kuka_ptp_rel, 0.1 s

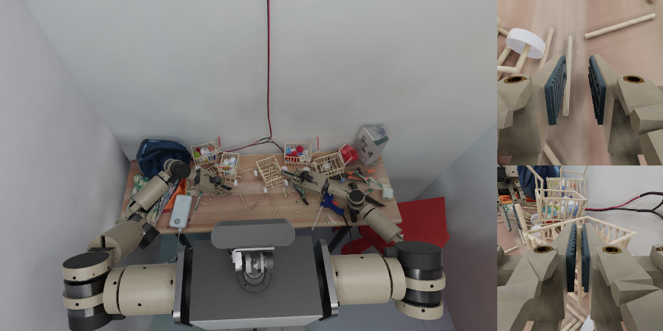R joints 124 -72 42 65 -65 27 -88, 504 -157 134, 52 82 -24, 85 -52 7, 4. L joints -127 -94 135 -62 -56 66 56, 485 94 32, 0 -67 -75, -100 0 0, 17. Camera -147 7 1267, 52 -1 -85, -4 -100 -2

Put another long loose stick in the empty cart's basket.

R: GRIP(1.8)
L: PTP_REL {A1 -0.68, A2 -0.48, A3 0.14, A4 1.00, A5 -0.02, A6 0.29, A7 0.37}
L: GRIP(18.4)
